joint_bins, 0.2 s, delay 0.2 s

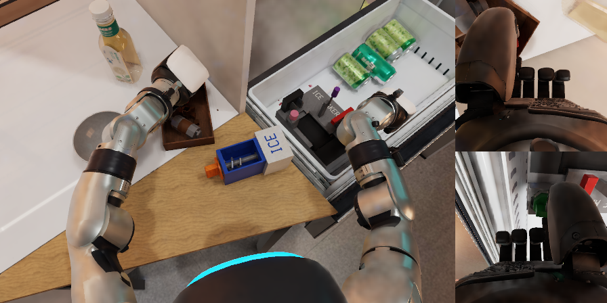R joints -49 -42 19 41 -40 62 36, 364 -392 -43, 48 16 -86, 36 -93 2, 10, tips -62 88 181, -68 116 186, -56 85 122, -74 95 117, -93 101 109. L joints -82 27 -56 52 60 -24 -10, 500 17 40, 39 0 -92, -49 85 -20, 34, tips -25 -69 197, -26 -124 203, -29 -83 134, -49 -88 131, -70 -93 128. Camera 72 19 630, 40 -10 -91, -25 -97 0

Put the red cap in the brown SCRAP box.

128 129 127 130 128 127 126 0 128 128 128 128 128 128 128 128 128 128 128 128 128 128 128 128 128 128 128 128 128 128 107 128 128 128 128 128 128 128 128 128 128 128 128 128 128 128
